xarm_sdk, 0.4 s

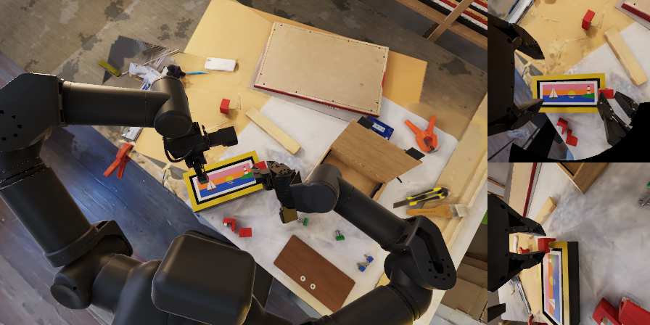R 409 -14 91, 38 35 -86, -64 77 3, 42. L 336 168 134, 1 -2 -100, -80 -61 0, 100. Camera 158 -38 957, 27 9 -96, 36 -93 1
right.set_servo_cartesian([409.1, -14.3, 90.7, 178.2, 31.0, -141.4])
right.set_gripper_position(329)
left.set_servo_cartesian([335.5, 167.6, 133.7, 179.8, -1.3, -52.7])
left.set_gripper_position(786)

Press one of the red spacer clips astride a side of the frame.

right.set_servo_cartesian([408.5, -13.8, 83.8, 177.9, 30.9, -141.5])
right.set_gripper_position(0)
left.set_servo_cartesian([335.7, 167.5, 133.7, 179.8, -1.3, -52.7])
left.set_gripper_position(787)
